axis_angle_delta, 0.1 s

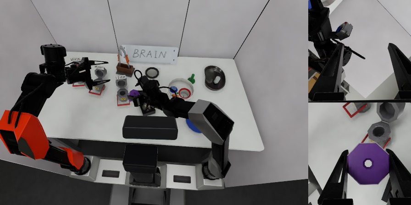R 304 74 171, 47 75 -47, 71 -64 -30, 48. L 299 175 351, 46 -80 -38, 70 7 71, 62. Camera -125 -22 899, 48 0 -88, 3 -100 2

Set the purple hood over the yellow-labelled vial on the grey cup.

right position: -0.1 -0.7 -2.5; rotation: -0.75 -0.22 0.63 19.7; gripper: 0.5
left position: 0.2 0.1 -0.3; rotation: 0.09 0.92 0.39 1.2; gripper: 6.2
